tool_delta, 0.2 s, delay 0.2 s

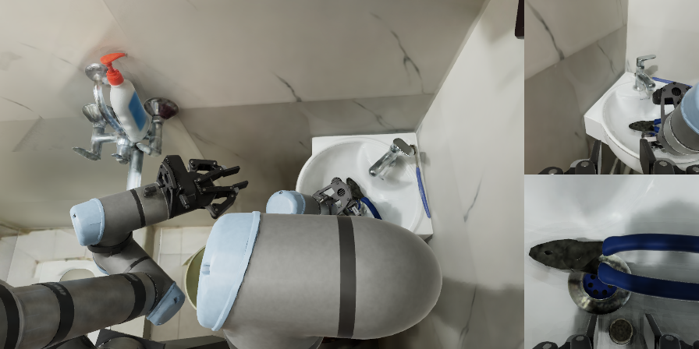R 103 980 264, 46 87 16, 46 -7 -89, 43. L -136 725 289, 79 45 42, 47 0 -88, 37. Camera 904, -11 92 37, 99 12 0

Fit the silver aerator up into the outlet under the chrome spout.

R499501501500500500496 L500500500500500500499
